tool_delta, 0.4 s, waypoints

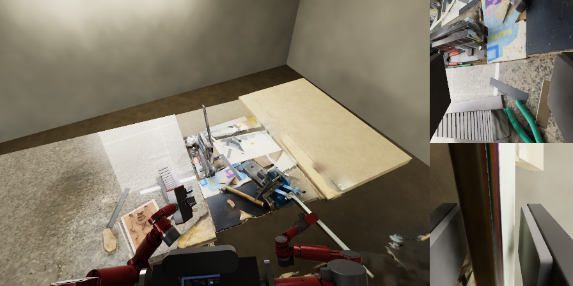R 471 1130 504, 77 35 53, 36 -93 8, 27. L -149 962 540, 35 66 66, 28 60 -75, 50. Camera 1230, -3 73 68, 100 4 0

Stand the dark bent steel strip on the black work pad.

R501472510501506516498 L500500500500500500499
